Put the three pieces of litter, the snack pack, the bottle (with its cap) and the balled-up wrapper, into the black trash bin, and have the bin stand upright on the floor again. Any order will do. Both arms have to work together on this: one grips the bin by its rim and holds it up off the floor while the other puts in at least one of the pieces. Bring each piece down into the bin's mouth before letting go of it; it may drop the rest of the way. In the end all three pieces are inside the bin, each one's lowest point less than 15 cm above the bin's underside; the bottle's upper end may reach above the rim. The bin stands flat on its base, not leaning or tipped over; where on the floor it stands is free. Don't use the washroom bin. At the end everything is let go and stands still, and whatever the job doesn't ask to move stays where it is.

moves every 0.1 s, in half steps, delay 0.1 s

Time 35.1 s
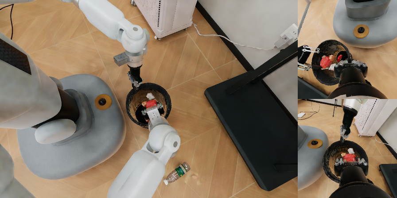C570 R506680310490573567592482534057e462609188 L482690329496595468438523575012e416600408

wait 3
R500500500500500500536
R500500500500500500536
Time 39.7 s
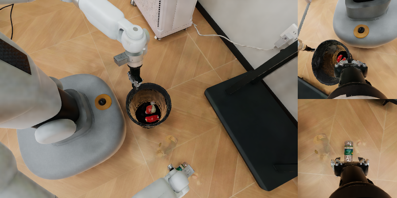C570 R545749215522597495559483421091e468613197 L482690329496595468438523575012e416600408

R502522496
R504522500e515502520
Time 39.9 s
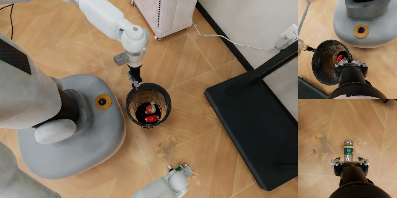C570 R545750214522597495559482421091e469614199 L482690329496595468438523575012e416600408

R502520501e518500519
R503516497
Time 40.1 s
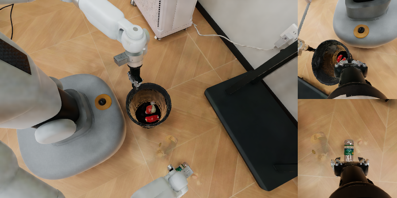C570 R545753214522597495559483421091e470614201 L482690329496595468438523575012e416600408

R503516497
R502516501
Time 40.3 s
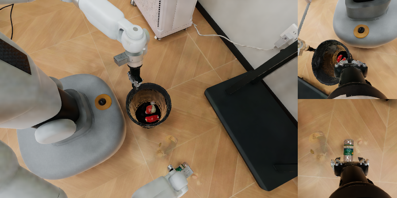C570 R545755214522597495559483421091e471615203 L482690329496595468438523575012e416600408

R502514501
R502512501
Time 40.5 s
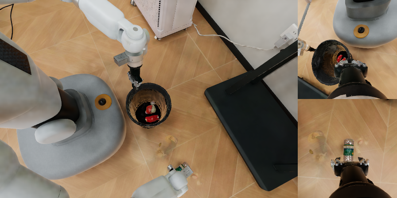C570 R546756213522597495559483421091e471616204 L482690329496595468438523575012e416600408

R501508503500500500460
R501502503500500500460
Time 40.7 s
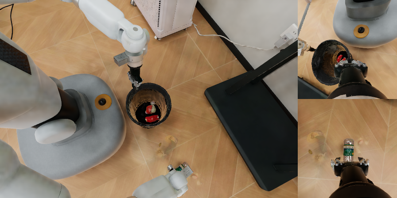C570 R546757213522597494559482421082e472617205 L482690329496595468438523575012e416600408

R501500503500500500460
R501500503500500500460
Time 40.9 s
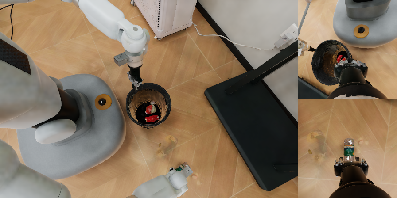C570 R546757213522597495559482421055e472617205 L482690329496595468438523575012e416600408

R501500503500500500460
R501500503500500500460
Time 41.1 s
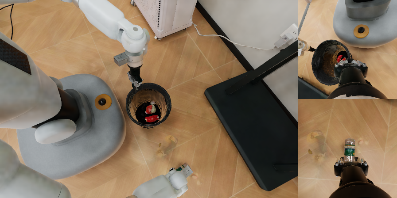C570 R546757214522597495559482421055e472617205 L482690329496595468438523575012e416600408

R500500500500500500460
hold
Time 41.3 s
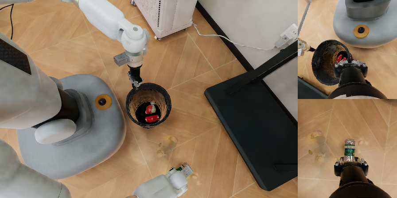C570 R546757214522597495559482421054e472616205 L482690329496595468438523575012e416600408

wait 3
R499476502
R498452504501498498490
R503416512506496496490
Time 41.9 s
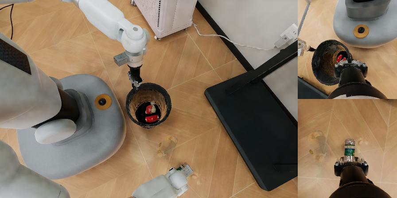C570 R546753214522597494559482421054e471613201 L482690329496595468438523575012e416600408

R499394517509496495490
R501376527510494492490
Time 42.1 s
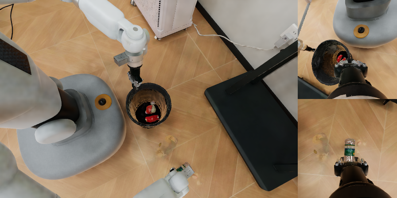C570 R546743215523597497559483421054e469607193 L482690329496595468438523575012e416600408

R497372536513492491490
R490374546514492489490e482406434
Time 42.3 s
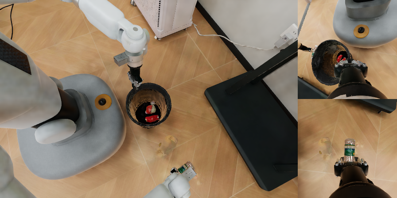C570 R546730219527596502561485422054e467599185 L482690329496595468438523575012e416600408

R487378547514492489490e482406443
R479384559513490491490
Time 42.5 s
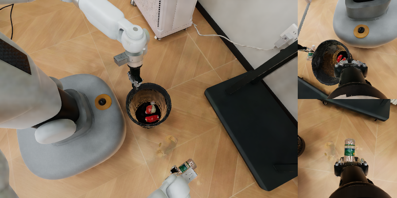C570 R544718223530595507562486422054e465590180 L482690329496595468438523575012e416600408

R479386565514492489490
R474390576516490490490
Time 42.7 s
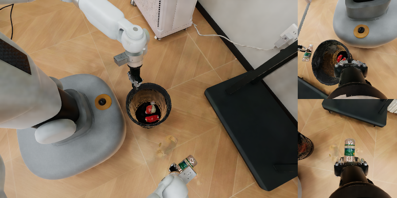C570 R543707230534593512563488423054e463582175 L482690329496595468438523575012e416600408

R467394575514490489490
R466398579514492489490
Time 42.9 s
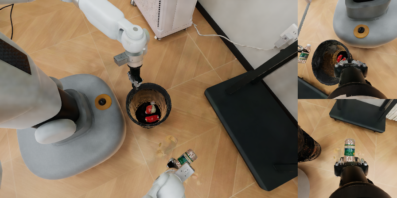C570 R540699235536592517564489424054e461577173 L482690329496595468438523575012e416600408

R461400584514492489490
R463402584514492489490
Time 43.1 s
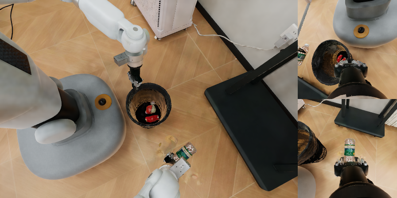C570 R536687245540589523566490425054e459571171 L482690329496595468438523575012e416600408

R462404586513490491490
R463404589514490489490
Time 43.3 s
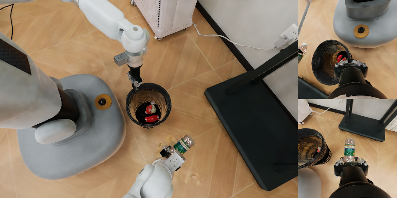C570 R532678253541587528568491427054e457566170 L482690329496595468438523575012e416600408

R463404591516492490490
R457408593516492490490
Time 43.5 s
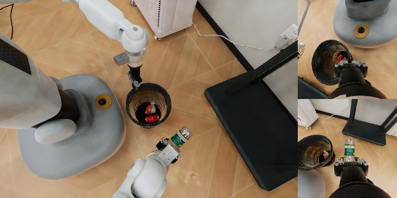C570 R529669262544584533569493428054e456564169 L482690329496595468438523575012e416600408

R461410594515492487490
R455420603517490486490
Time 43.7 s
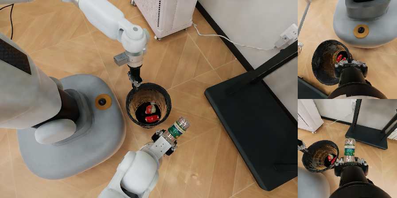C570 R526663268546581537570493429054e455563169 L482690329496595468438523575012e416599408

R452428608520488485490
R446456612522488486490
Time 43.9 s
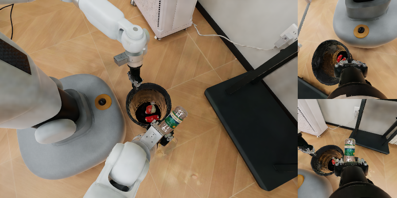C570 R521653281549575545572494431054e456564169 L482690329496595468438523575012e416599408

R447476614523488484490
R442522606524486487490
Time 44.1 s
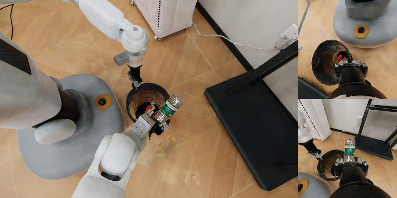C570 R517650292553567552574493434054e458569170 L482690329496595468438523575012e416599408

R444552598523486489490
R453592573519490491490
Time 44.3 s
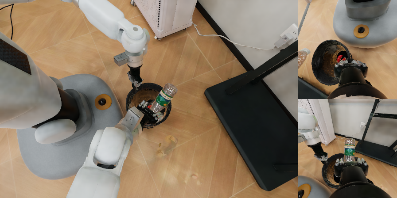C570 R513654302554559561578494437054e461578173 L482690329496595468438523575012e416599408

R463608562519490493490e497614531
R469610539512492497490e486598526
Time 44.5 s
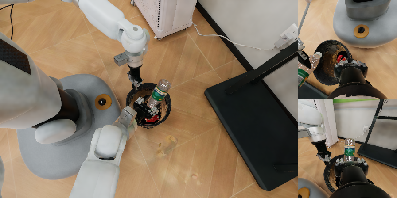C570 R510663309553552567580495440054e461588176 L482690329496595468438523575012e416599408

R479594526510496498490
R488566516506498496490
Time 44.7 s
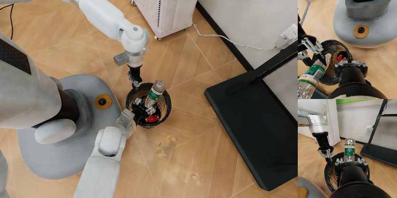C570 R508672312553548570581496441054e460596178 L482690329496595468438523575012e416599408

R491552511
R495526506
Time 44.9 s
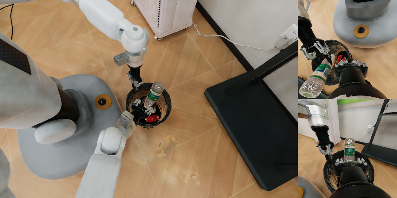C570 R507677313553547570581496442054e459600180 L482690329496595468438523575012e416599408

R497508503
hold
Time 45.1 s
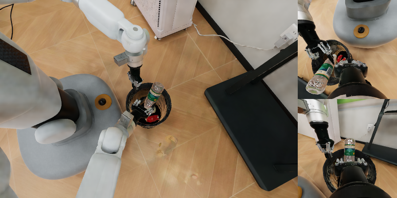C570 R507678313553547570581496442054e459601181 L482690329496595468438523575012e416599408

hold
R499498502503500499524
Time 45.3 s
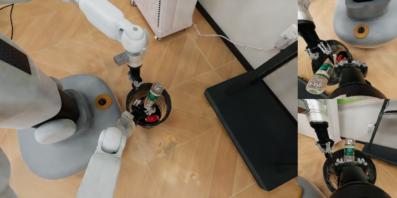C570 R507678313553547570581496442054e459601181 L482690329496595468438523575012e416599408

R499498502503500499524
R498502499500500500521
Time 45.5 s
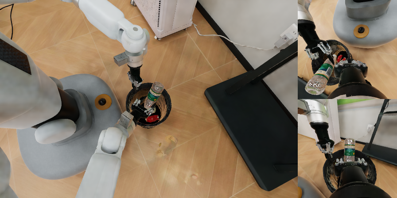C570 R507678313554546571581496441070e459601181 L482690329496595468438523575012e416599408

R497500501500498500507
hold
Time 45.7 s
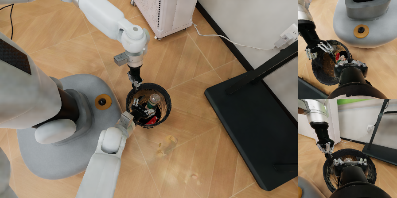C570 R507678313553547571581496442077e459601181 L482690329496595468438523575012e416599408

hold
hold
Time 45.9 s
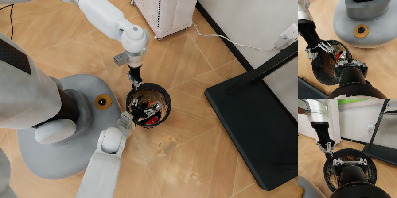C570 R506678314553547571581496442077e459601181 L482690329496595468438523575012e416599408

hold
R496484489 L500522500
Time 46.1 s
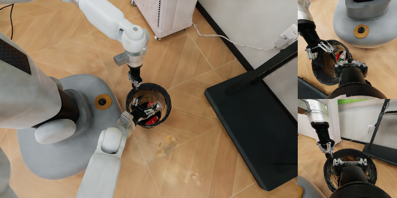C570 R506678314553547571581496442077e459600180 L482690329496595468438523575012e416600408

R491468482 L500542500
R482442467 L496564500
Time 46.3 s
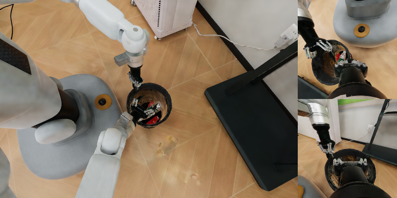C570 R506675312553547571581496442077e459597179 L483693330497595468438523575012e416601407

R475426458 L495570496
R474422446 L495558497
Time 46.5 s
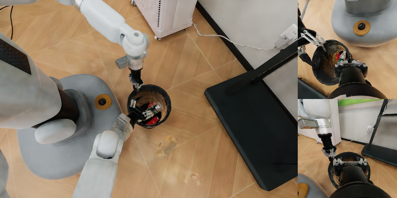C570 R503668307553547571581496442077e458589175 L483700330497595468438524575012e416603406

R473424444 L495544497
R479438446 L497530497
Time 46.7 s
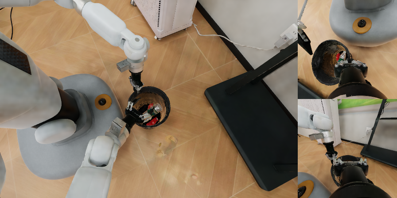C570 R502663303553546571581496442077e457582172 L483703330496595468438523575012e416604405

R482450454 L496524494
R487468465 L495514496
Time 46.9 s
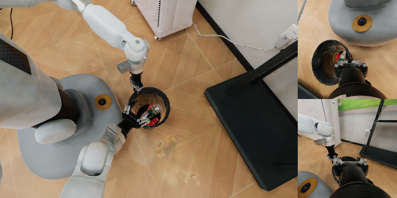C570 R500656298553546571581496442077e456571170 L483706330496595468438523575012e416605404

R490480473 L497506497
R493492486 L499502497
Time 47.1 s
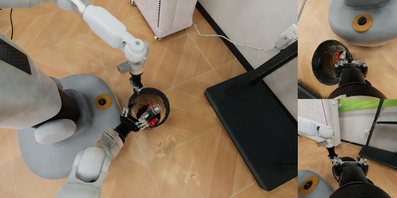C570 R499653294553546571581496442077e455564169 L483707330496595468438523575012e416606404

R495498496 L499502497
R496500500 L497502497
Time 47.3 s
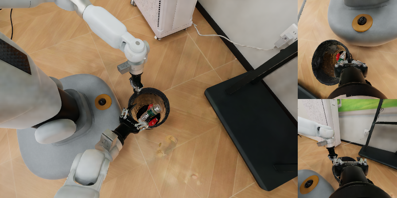C570 R499653294553546571581495442077e455562169 L483707330496595468438523575012e416606404

L497502497
L499502497
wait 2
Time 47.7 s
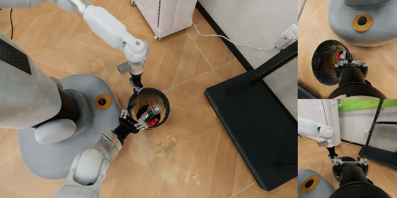C570 R498653294553546571581496442077e455562169 L483707329496595468438523575012e416606404

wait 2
L498500499500502500540
L498500499500502500540
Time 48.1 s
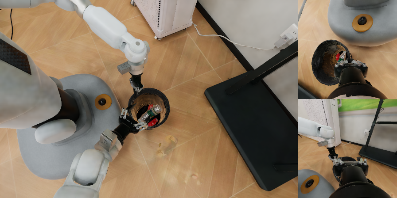C570 R498653294553546571581496442077e455562169 L483707329496594467438523575017e416606404

L500500500500500500540
L499502502500500500522
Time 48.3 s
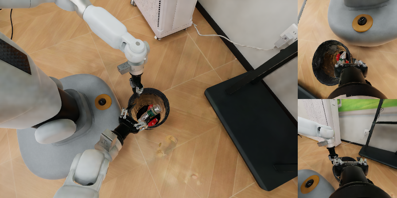C570 R498653294553546571581496442077e455562169 L483707329496594467439524575049e416606404

L499502502500500500509
hold
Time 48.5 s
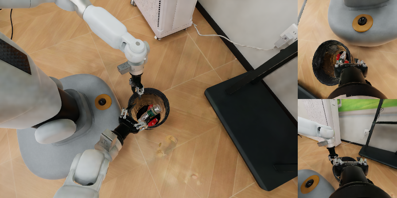C570 R498653294553546571581496442077e455562169 L483707329496594467439524575057e416606404

hold
hold
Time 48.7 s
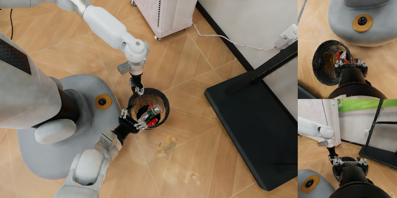C570 R498653294553546571581496442077e455562169 L483707329496594467439524575058e416606404

hold
L499476511
L502450519
L513410530
